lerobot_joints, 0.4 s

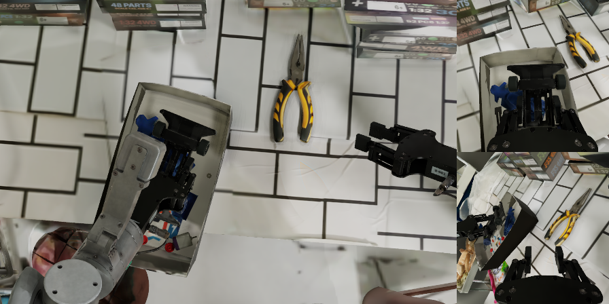R joints -4 46 -2 -103 65 49 25, 433 -190 131, 49 75 -44, 45 -66 -60, 32. L joints 4 14 18 -121 -8 61 -12, 433 71 93, 66 -42 -62, -50 -86 4, 38. Camera 271 10 1021, 18 -2 -98, -9 -100 0
{"right_j1.pos": -3.7, "right_j2.pos": 45.5, "right_j3.pos": -2.3, "right_j4.pos": -103.2, "right_j5.pos": 65.4, "right_j6.pos": 49.3, "right_j7.pos": 25.4, "right_grip.pos": 46, "left_j1.pos": 3.8, "left_j2.pos": 14.2, "left_j3.pos": 18.5, "left_j4.pos": -120.6, "left_j5.pos": -8.2, "left_j6.pos": 60.8, "left_j7.pos": -11.5, "left_grip.pos": 55}

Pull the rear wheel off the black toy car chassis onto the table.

{"right_j1.pos": -4.0, "right_j2.pos": 46.3, "right_j3.pos": -4.0, "right_j4.pos": -103.7, "right_j5.pos": 67.9, "right_j6.pos": 48.2, "right_j7.pos": 25.1, "right_grip.pos": 44, "left_j1.pos": -5.3, "left_j2.pos": 11.6, "left_j3.pos": 25.4, "left_j4.pos": -114.9, "left_j5.pos": -7.5, "left_j6.pos": 61.9, "left_j7.pos": -13.3, "left_grip.pos": 0}
